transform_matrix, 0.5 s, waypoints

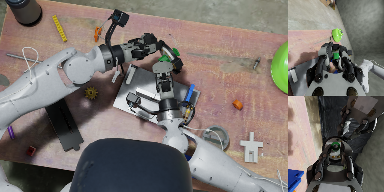R 445 -29 240, 95 30 -8, 7 6 100, 29. L 499 -6 276, 46 -85 -24, -40 -44 80, 17. Camera 181 -15 1303, 15 2 -99, 15 -99 0
right matrix: -0.301 0.067 0.951 0.445 0.953 0.059 0.298 -0.029 -0.036 0.996 -0.081 0.240; gripper: 0.029
left matrix: 0.792 -0.396 0.464 0.499 0.278 -0.443 -0.852 -0.006 0.543 0.805 -0.241 0.276; gripper: 0.017

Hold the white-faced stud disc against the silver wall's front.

right matrix: -0.301 0.067 0.951 0.445 0.953 0.059 0.297 -0.028 -0.036 0.996 -0.082 0.240; gripper: 0.000
left matrix: 0.791 -0.397 0.465 0.495 0.281 -0.439 -0.853 -0.001 0.543 0.806 -0.236 0.279; gripper: 0.032
